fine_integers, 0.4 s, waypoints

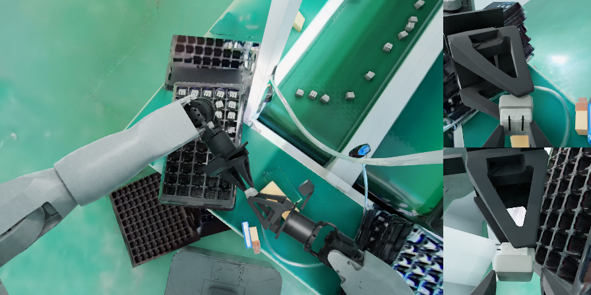R 441 -2 222, 37 91 -19, 34 -32 -88, 31. L 468 21 223, -69 -69 -22, -55 69 -48, 17. Camera 404 68 918, 20 5 -98, 19 -98 -1
44067,-177,22159,-18024,-622,-6077,3119,46814,2121,22258,2624,-18680,9158,1698

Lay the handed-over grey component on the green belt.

44544,647,22168,-17985,-642,-6062,2520,46960,2152,22413,2635,-18700,9152,1006
